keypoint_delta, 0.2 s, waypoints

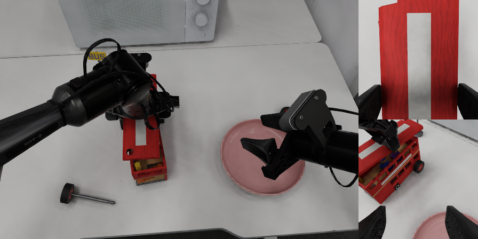R 145 465 267, -64 56 53, 66 6 75, 61. L -85 531 355, -5 94 34, 100 2 7, 76. Camera 693, 0 85 53, 100 0 0

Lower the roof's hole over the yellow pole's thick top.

R500500500503500503497500497 L509495488490500500510500504
